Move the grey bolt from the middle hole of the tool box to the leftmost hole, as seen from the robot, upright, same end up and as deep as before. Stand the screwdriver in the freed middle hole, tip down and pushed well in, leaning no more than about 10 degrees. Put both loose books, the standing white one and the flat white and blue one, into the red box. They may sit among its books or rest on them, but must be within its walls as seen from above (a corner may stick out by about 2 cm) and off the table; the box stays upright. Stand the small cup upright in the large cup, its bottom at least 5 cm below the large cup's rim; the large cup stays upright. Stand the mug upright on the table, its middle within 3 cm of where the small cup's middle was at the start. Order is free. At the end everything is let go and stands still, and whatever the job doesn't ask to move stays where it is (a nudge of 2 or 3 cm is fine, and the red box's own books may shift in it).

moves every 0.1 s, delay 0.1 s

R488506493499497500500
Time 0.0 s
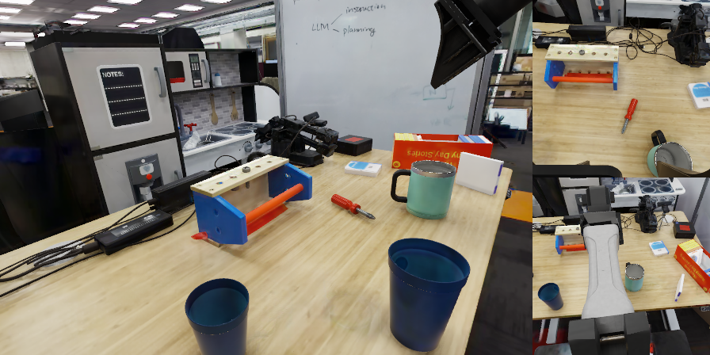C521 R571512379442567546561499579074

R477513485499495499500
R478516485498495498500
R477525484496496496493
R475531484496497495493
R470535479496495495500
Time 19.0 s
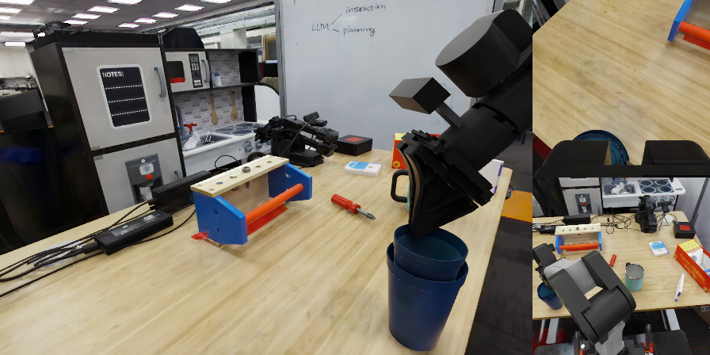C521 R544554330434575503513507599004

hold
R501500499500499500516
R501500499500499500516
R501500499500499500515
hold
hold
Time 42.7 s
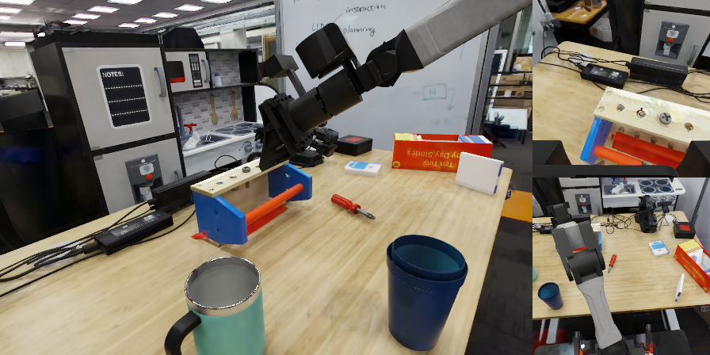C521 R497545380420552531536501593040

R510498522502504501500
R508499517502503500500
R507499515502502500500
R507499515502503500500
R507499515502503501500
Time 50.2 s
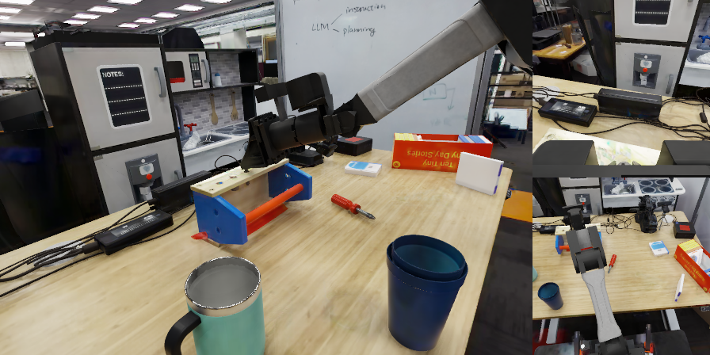C521 R484553404415530542544500590016

R499461500504500506490
R499472500503500504490
R500485501502501502490
R500497501
R500505500
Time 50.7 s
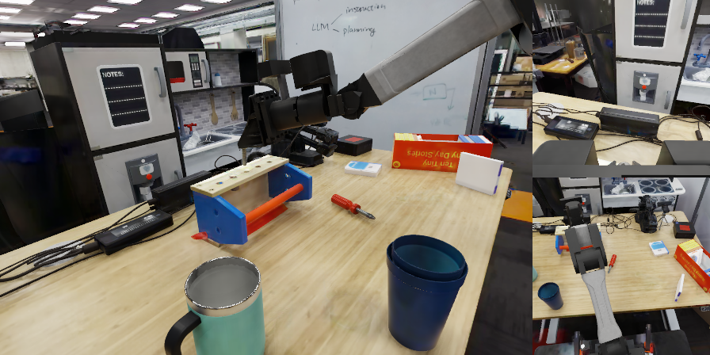C521 R483541404413523543544500590016

R500507500
R500507500
R500507500
R500507500
R500507500
R500506500
R500506500
R500506500
R492504490499498498490
R484502480498496497490
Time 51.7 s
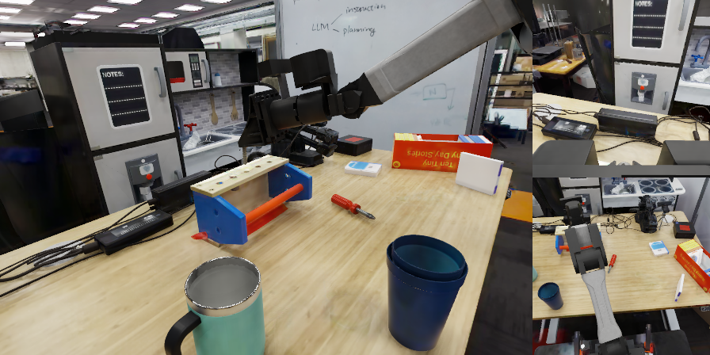C521 R484541404413523544545499589016

R477499473499494498490
R472494470500493500490
R475499472499494499490
R480504478499495498490
R485506486499497499490
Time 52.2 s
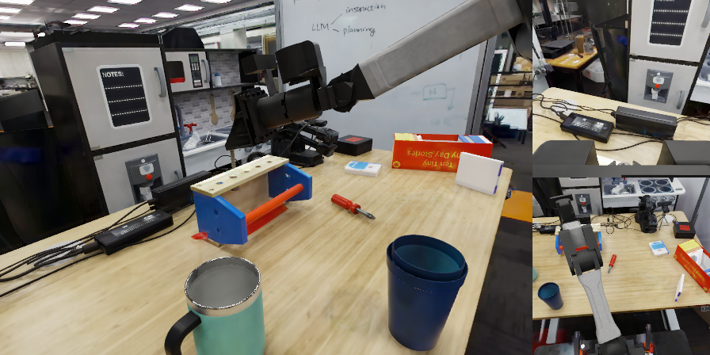C521 R478539396412527539540499592016

R487506489
R488506490499498500490
R489505489499498499490
R489506489
R489505489499498500490
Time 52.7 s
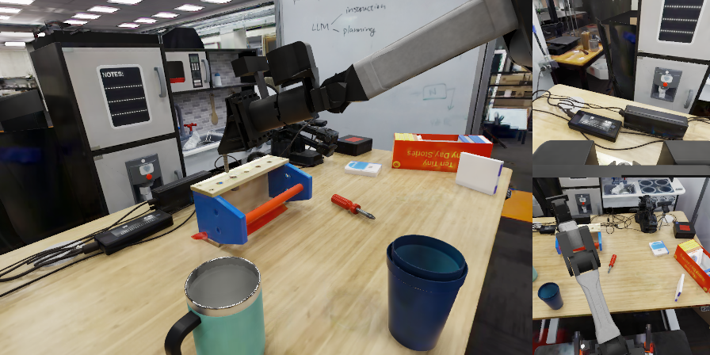C521 R474540391411529536537499593016

R489505489499498500490
R490506490
R491505492
R493505495
R494504497
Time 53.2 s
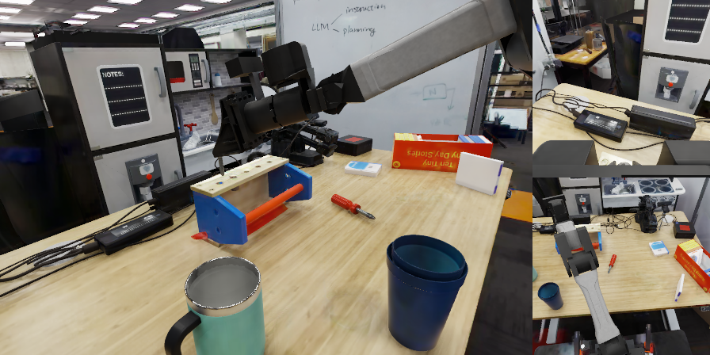C521 R472541389411530534536499593016

R495504497
R495504497
R495505497
R496504497
R497503497
R498501498
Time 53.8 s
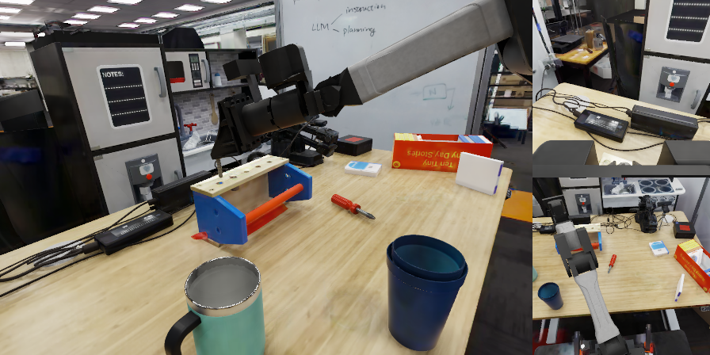C521 R471542388411530534535499593016

hold
hold
hold
hold
hold
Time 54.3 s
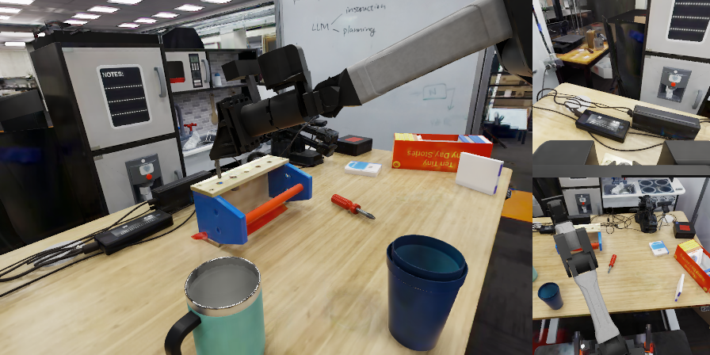C521 R471542388411530534535499594016

R500501500499500500490
R499501500498500501490
R499505500
R500510500498500499490
R500512500
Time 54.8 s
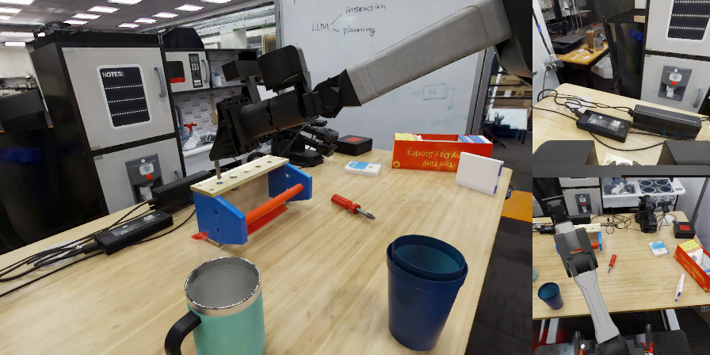C521 R471543388411530534536501593016

R500512500
R500509500499500499490
R500509500
R500510500499499499490
R501511500
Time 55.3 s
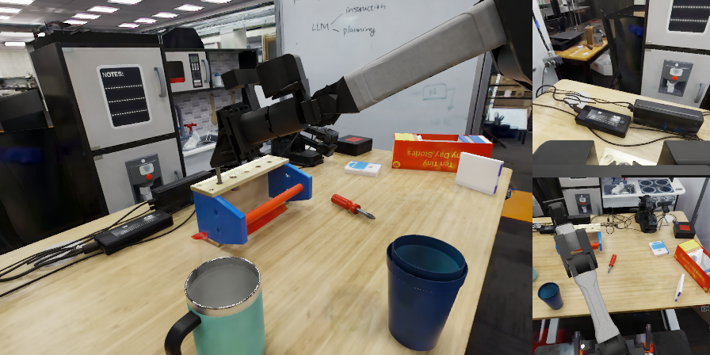C521 R471546388411532534536501593016

R501509500
R501507500
R501506499
R501505500
R501505500
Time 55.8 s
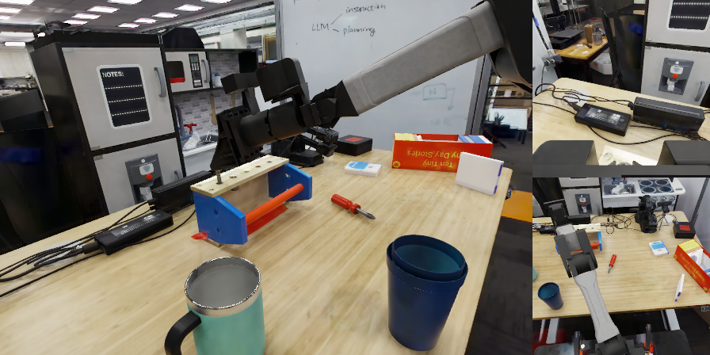C521 R471547388412532534536501593016

R502506500
R501505499
R501505498
R501506498
R502505499
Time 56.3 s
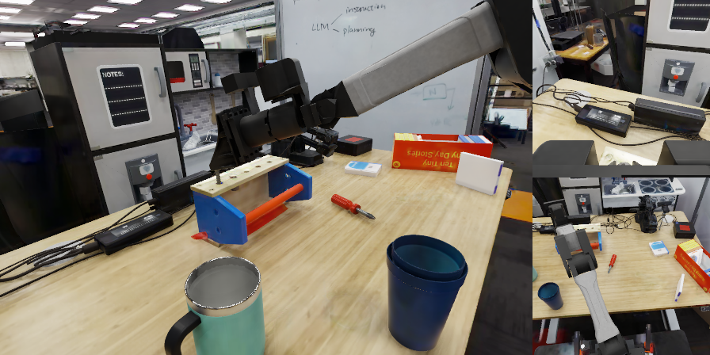C521 R470547388411531533536502593016

R502505499
R501503499
R501502499
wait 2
R501506499499500498490
R501509500
R501511500499500497490
R501511499499500497490
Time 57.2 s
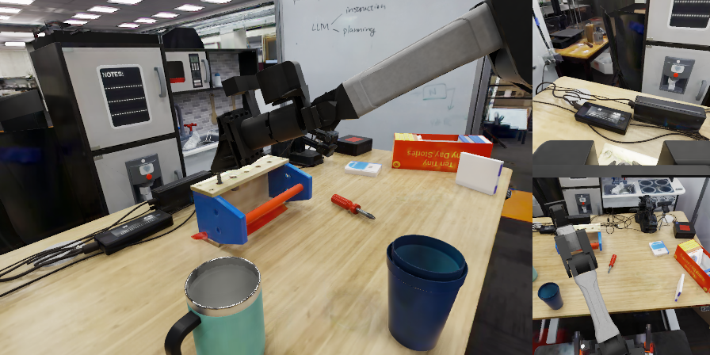C521 R471549388411532533536502593016

R501513499499500497490
R502516500499500496490
R502518500499500496490
R502518500499500496490
R501513500499500497490
R501508500
R501507500499500498519
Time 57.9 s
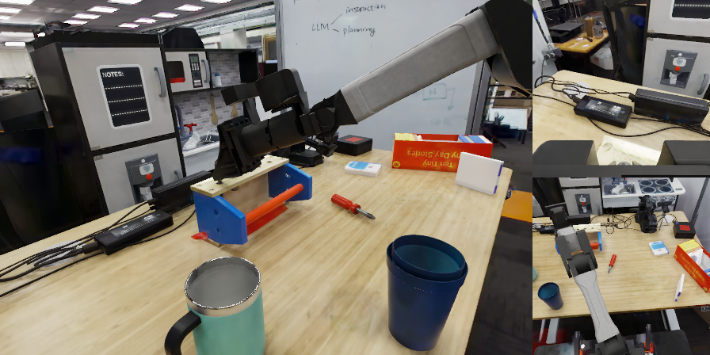C521 R471552387412535533536502593016

R501507500499500498519
R501507500499500498518
hold
hold
hold
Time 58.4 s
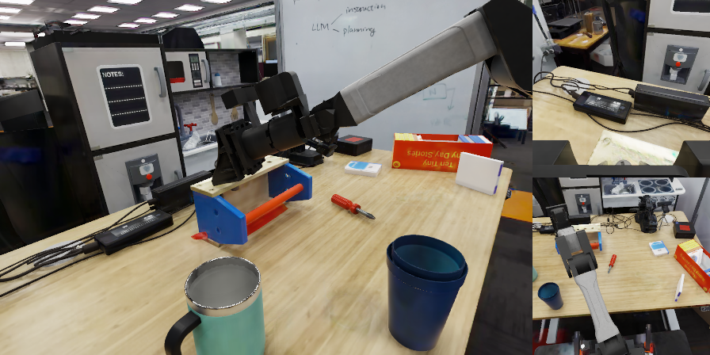C521 R472554387413537532535502593034

hold
hold
hold
hold
R498499500
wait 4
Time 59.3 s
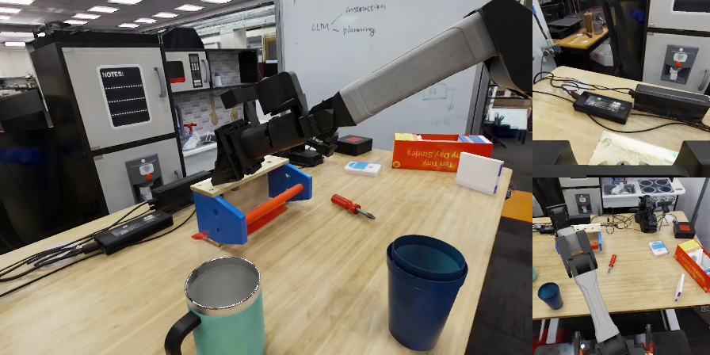C521 R472554387413537532536502593034

R504486503500502501500
R509473504499502502500
R523474509494505498500
R536475511490507494500
R536475514491507495500
R538476519491508495500
R542476519490509494500
R538476517491508495500
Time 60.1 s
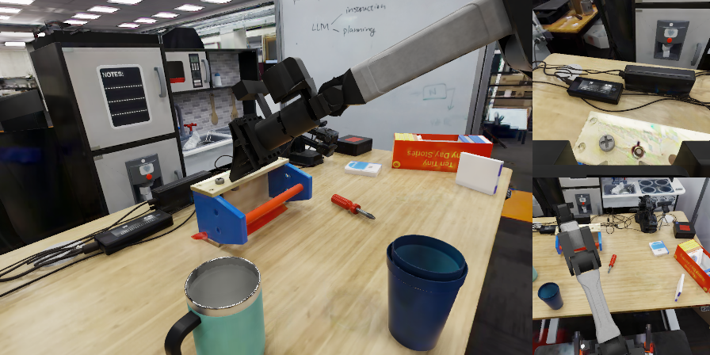C521 R483554389420552531542510590034

R539478519491509495500
R540479518490509494500
R533471514493507497500
R530464514493507500500
R532463514493507500500
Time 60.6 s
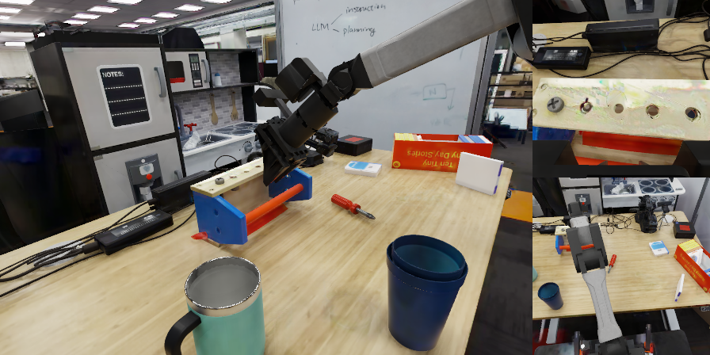C521 R500560395436571530555515582034

R528463513494506500500
R529468515494506500500
R530473516493506499500
R525470515495506500500
R524471518495506501500
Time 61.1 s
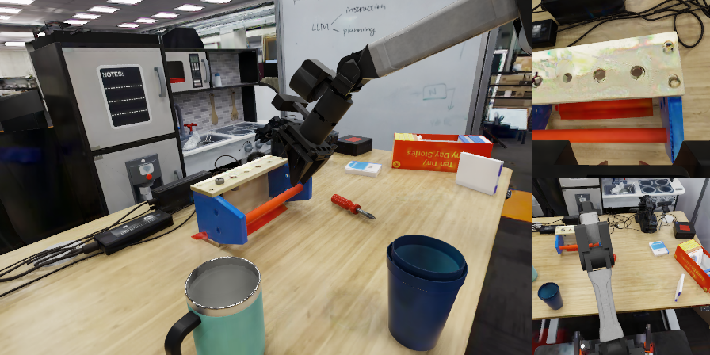C521 R515563399450583523565520573034

R523474519495506501500
R523479517495506500500
R524486518495506499500
R525494518494506498500
R525501517494506497500
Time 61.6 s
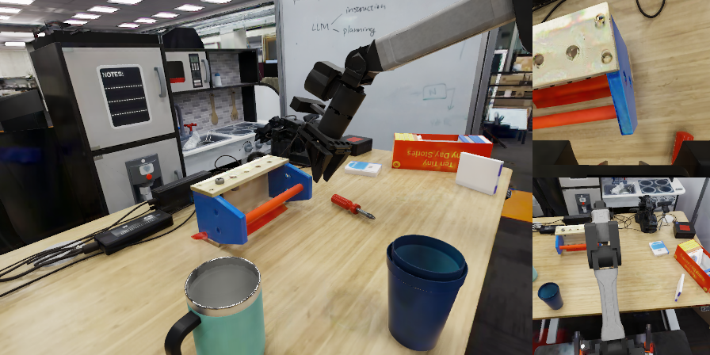C521 R528563403459590516574522564034

R527508517493506495500
R526510515493505495500
R521506514494504497500
R516501513496503499500
R508495511
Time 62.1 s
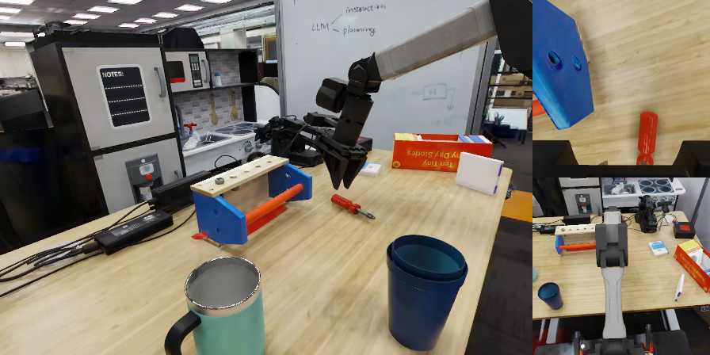C521 R541571407471596506581521554034

R505494510500501501500
R505494509500501500500
R506495509500501500500
R506496510500501500500
R506495510
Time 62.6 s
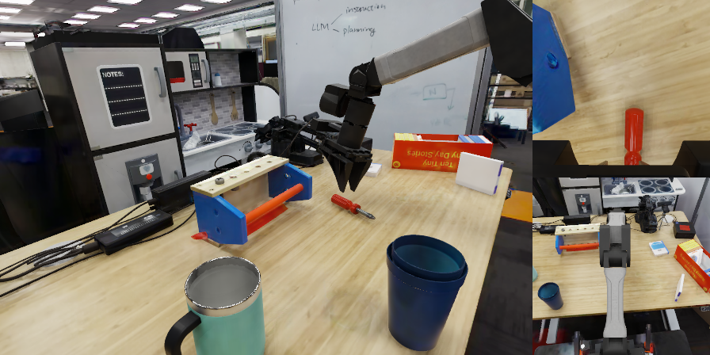C521 R545573408475597502584521551034

R505494510501500501500
R505494509501500501500
R504494509
R502493508
R500491507
